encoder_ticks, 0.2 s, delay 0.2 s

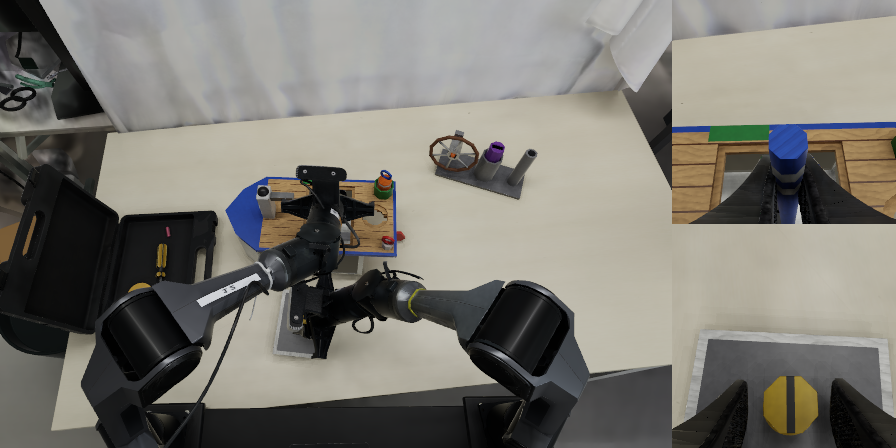R joints 46 111 -50 84 21 -112, 199 60 57, 4 60 -80, 100 -8 0, 43. L joints -49 113 -77 68 37 -95, 413 -4 174, 78 -7 -62, -8 -100 1, 13. Camera 0 -11 866, 45 0 -90, -3 -100 -1
2566,3314,1482,3001,2288,774,43,1491,3337,1174,2822,2468,963,13

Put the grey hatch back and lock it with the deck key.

2567,3316,1481,3010,2287,765,44,1510,3313,1198,2833,2463,968,0
